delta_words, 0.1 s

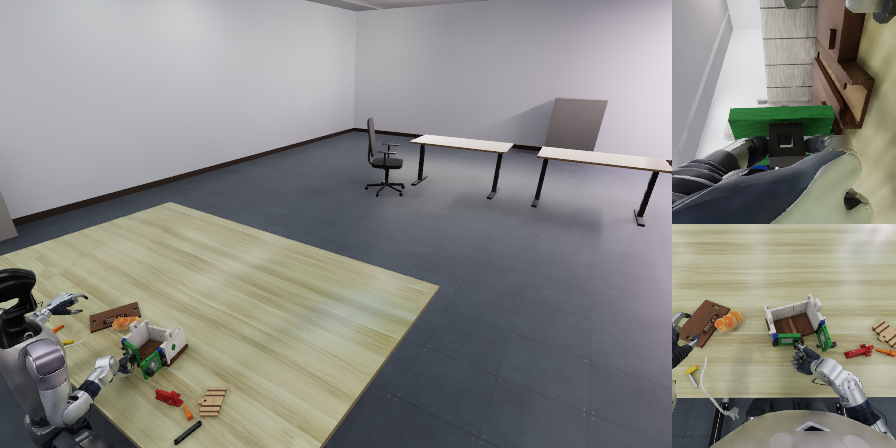R -798 1048 1077, 3 2 100, -3 100 -2, 23, tips -5 78 133, -2 115 132, -12 81 87, -26 81 86, -39 85 77. L -1024 894 1208, 61 61 50, 23 -74 63, 40, tips 0 71 135, 0 126 135, 12 82 88, 27 82 88, 40 85 79. Camera 1109, 0 41 91, 100 0 0

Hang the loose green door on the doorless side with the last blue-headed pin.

R right 0 tipaway 0 open 6t500499500i500499500m500500500r500500500 L right 0 tipaway 0 open 4t500500500i500500500r500500500l500500500
